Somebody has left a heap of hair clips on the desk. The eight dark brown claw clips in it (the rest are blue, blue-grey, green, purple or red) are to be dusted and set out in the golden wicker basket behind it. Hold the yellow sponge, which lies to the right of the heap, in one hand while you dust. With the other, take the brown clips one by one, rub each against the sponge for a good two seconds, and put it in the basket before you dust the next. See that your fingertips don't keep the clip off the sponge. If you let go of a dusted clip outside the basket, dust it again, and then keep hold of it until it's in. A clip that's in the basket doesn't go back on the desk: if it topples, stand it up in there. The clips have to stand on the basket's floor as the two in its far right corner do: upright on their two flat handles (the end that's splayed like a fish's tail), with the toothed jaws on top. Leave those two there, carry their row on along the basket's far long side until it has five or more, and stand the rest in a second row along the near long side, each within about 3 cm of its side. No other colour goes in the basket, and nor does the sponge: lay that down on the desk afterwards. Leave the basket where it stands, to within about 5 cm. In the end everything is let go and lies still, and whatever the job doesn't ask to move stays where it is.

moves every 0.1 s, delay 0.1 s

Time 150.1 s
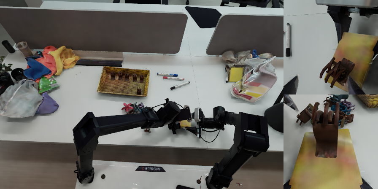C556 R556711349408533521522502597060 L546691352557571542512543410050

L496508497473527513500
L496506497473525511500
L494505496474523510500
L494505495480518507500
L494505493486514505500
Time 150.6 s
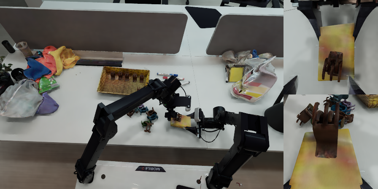C556 R556711349408533521522502597060 L545692354551586496478508403050

L497502494492508502500
L498501495496504501500
L500500497
hold
hold
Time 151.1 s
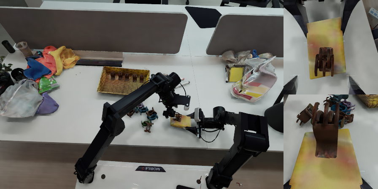C556 R556711349408533521522502597060 L544693353546587484470498405050

hold
L507510497498501499500
L512520495497501500500
L515523495
L514521495
L510513498
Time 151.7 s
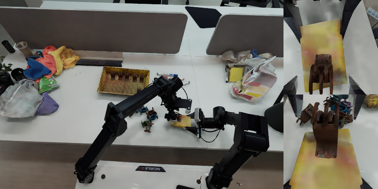C556 R556711349408533521522502597060 L547700351545587481468495405050

L507508500
L503504500500499499494
L502502500499499500494
L501500500500499500488
L501498500500500499488
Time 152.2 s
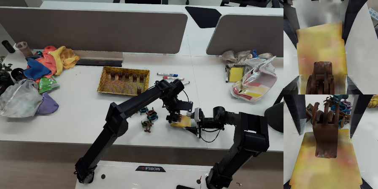C556 R556711349408533521522502597060 L549703351546587481469495405042

L501500499500500500491
L501497500
L501498500
hold
hold
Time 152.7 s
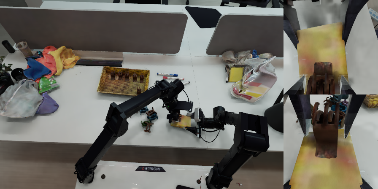C556 R556711349408533521522502597060 L549703350546587481469495405033

L500499500500500499494
L500499500500500499494
L501499500500500499488
L501496501500499499488
L501496500500499499488
L501496500500500499494
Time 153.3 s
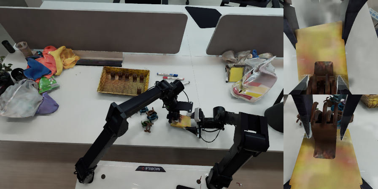C556 R556711349408533521522502597060 L549704350545587480469495405025

L501496500500500499494
L501497500500500499494
L500498500500500499504
L500498500
L501498500
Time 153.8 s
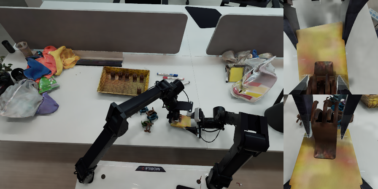C556 R556711349408533521522502597060 L549704350545587480469495405025

L501497500
L501496500
L501496500
L501496500
L500496500
L501496500
L501496500
L501496500
L501496500
L500501497
L499506493
L504505493
L509503494
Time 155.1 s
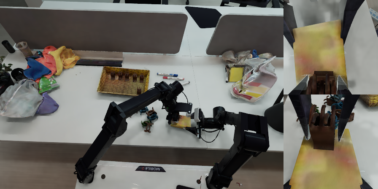C556 R556712349408534520522502597060 L549705349546586481469496405025

R499498502 L510502503
R499498501 L508502513
R500498501 L498503515
L489503513
L485503502
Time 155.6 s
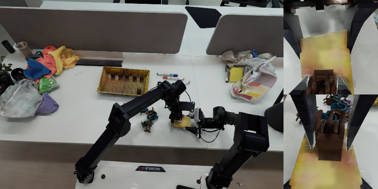C556 R556711349408534520522502597060 L552705352548586480469495405025

L485503492
R499497501 L491502485
R499497501 L499501482
R499497501 L507501489
R499497501 L512501497
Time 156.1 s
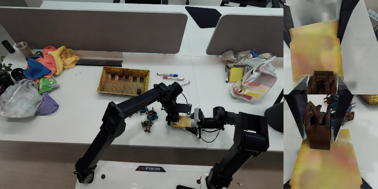C556 R556712349408534520522502597060 L549705348547586481468496405025

R500498501 L509502510
L505504518
L496504517
L488505514
L484505503
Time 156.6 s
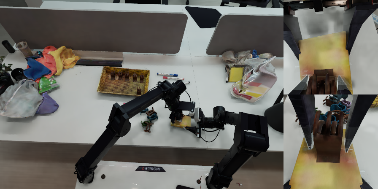C556 R556711349408533521522502597060 L552705352548585480468495405025

L484505493
L489503486501499503500
L497502482501499503500
L506502488
L511502496
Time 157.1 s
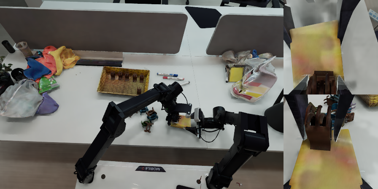C556 R556711349408534520522502597060 L549705348547586481469496405025

L509503509
L504505518
L496505518
L488505515
L484505503
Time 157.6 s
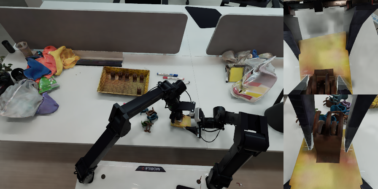C556 R556711349408533521522501597060 L552705352548585480469495405025

L484505492
L489504486
L497503482
L505502491
L509502500
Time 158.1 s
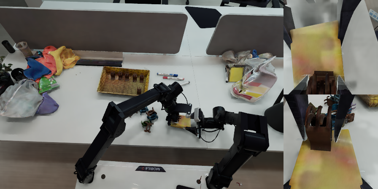C556 R556711349408533520522502598060 L549705347547586481468497405025

L504503508
L498505510
L497504507
L497504505
L497505504
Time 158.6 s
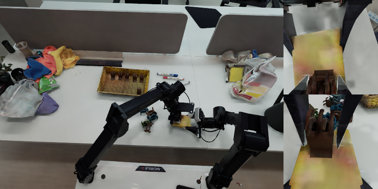C556 R556711349408533521522501597060 L551705349547586480469495405025

L497505503
L497504503
L497505503
L497505503
L497505503
L497504504
L497504504
L497504503
L497504503
L497504503
L490488509500494504500
L483471514499489506500
L467467526498476509500
R500502500 L453473534497466511500
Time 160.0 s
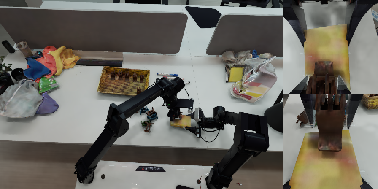C556 R556710349408532521522502597060 L546697354544588486481494402025

R500502500 L444486541498459512500
L443490544501457510500
R500502499 L444495545503457508500
R500502499 L446497545504457506500
R500502499 L446496546506456503500
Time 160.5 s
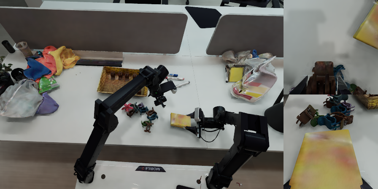C556 R556710349408532521522502597060 L520695375528595511545497411025

R501502500 L446495547508455501500
L446494547510455498500
L445494547510455496500
L447498546511457494500
R501502500 L449503544512458493500
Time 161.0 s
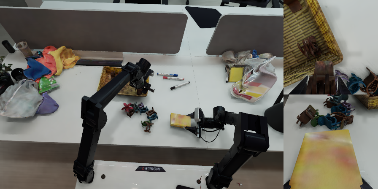C556 R556710349408532521522502597060 L495696396512593536591504459025

L463504534511468493500
R500502500 L476500525509478494500
L490495514506489496500
L496493507504495498500
L498494503503498500500
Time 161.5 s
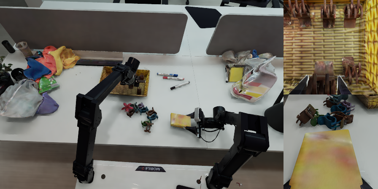C556 R556711349408533521522502597060 L485699405505589546599501489025

L499494502503498500500
L499494503503498500500
L499494503
L499494503
L499494502
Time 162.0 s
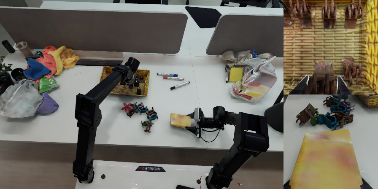C556 R556711349408533521522502597060 L485699405504589546599501489025

L499494502
L499494503
L499493503
L499493503
L499493503
L500509504503499500500
L501525506503498500500
L501536506503498500500
L501537507503498500500
L500528506503498500500
L500518506503499500500
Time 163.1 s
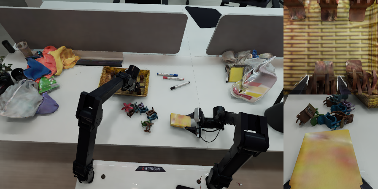C556 R556711349408533521522502597060 L485715405504589546599501490025

L499508506504499500500
L499505505503499500500
L498501504
L498499504
L498499503501499501514
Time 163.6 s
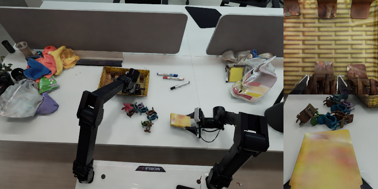C556 R556711349408533521522502597060 L486718406505588548599500490025

L499499503501499501510
L498499503501498501506
L498498502
L498498502
L498498502
